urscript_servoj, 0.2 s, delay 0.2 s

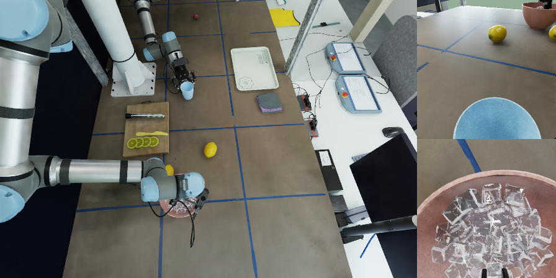R joints 75 -110 98 -85 146 33, 269 -766 97, -31 18 -93, -48 -88 -1, 21. L joints -13 -138 -66 -163 -86 -13, 334 -161 55, 25 -74 -62, -95 -32 1, 74. Camera 405 -1012 1057, 3 46 -89, 100 -7 -1
servoj([1.3050, -1.9241, 1.7102, -1.4868, 2.5441, 0.5789]) # right
rq_move(195) # right
servoj([-0.2331, -2.4051, -1.1587, -2.8451, -1.5095, -0.2314]) # left
rq_move(41) # left

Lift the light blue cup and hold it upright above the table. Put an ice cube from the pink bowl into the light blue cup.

servoj([1.3485, -1.9163, 1.7622, -1.6195, 2.5372, 0.5000]) # right
rq_move(255) # right
servoj([-0.2376, -2.3920, -1.2217, -2.7950, -1.5130, -0.2325]) # left
rq_move(157) # left
